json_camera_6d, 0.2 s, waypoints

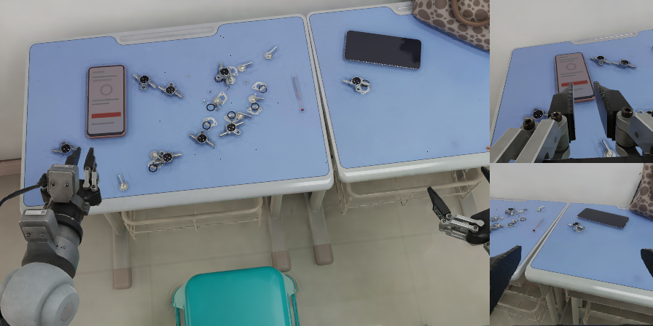R 345 24 1000, -37 -70 61, 93 -33 18, 100. L -272 -18 1037, 2 -66 75, 100 1 -1, 18. Camera 1095, 0 -39 -92
{"right": {"position": [0.345, 0.024, 1.000], "rotation": [-0.075, -0.630, -0.773, 0.925, -0.333, 0.181], "gripper": 0.100}, "left": {"position": [-0.272, -0.018, 1.037], "rotation": [-0.004, -0.749, -0.662, 1.000, 0.007, -0.015], "gripper": 0.018}}

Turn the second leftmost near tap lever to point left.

{"right": {"position": [0.345, 0.024, 1.000], "rotation": [-0.075, -0.630, -0.773, 0.925, -0.333, 0.181], "gripper": 0.100}, "left": {"position": [-0.238, -0.020, 1.055], "rotation": [-0.009, -0.804, -0.595, 0.999, -0.026, 0.019], "gripper": 0.017}}
